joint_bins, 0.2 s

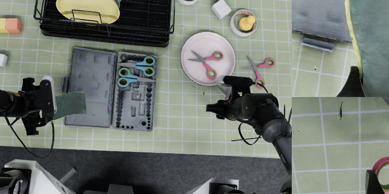R joints 5 92 -41 -1 40 4, 252 -286 62, 5 2 -100, 0 -100 -2, 30. L joints 1 79 -34 -29 48 96, 210 225 101, 6 -34 -94, -98 -21 1, 53. Camera 144 17 864, 16 -7 -98, 8 -99 9

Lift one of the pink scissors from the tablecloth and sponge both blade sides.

135 124 128 141 133 76 0 121 126 127 131 127 119 33
